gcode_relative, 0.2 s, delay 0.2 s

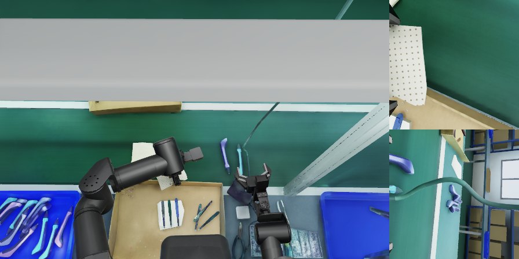R 462 -233 125, 95 13 -27, 14 -99 2, 107. L 433 95 85, 2 2 -100, -94 -35 -2, 92. Camera 67 -5 1356, 41 1 -91, 1 -100 0

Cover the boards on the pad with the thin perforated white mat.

T2 G91 G1 X-19.5 Y2.9 Z0.2 A-0.1 B0.1 C8.0 S78.1
